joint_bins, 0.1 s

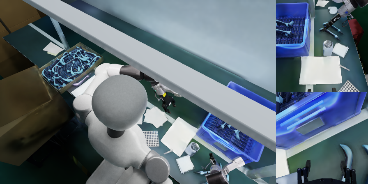R joints -68 50 56 -121 103 38 -24, 307 -495 111, 63 -6 -77, -42 -87 -27, 69. L joints -85 23 68 -102 -52 68 -40, 355 -111 302, 3 -62 -79, -100 2 -5, 49. Camera -134 -224 1165, 44 34 -83, 61 -80 0

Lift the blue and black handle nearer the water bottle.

123 129 127 127 138 126 116 255 128 128 128 128 128 128 128 184
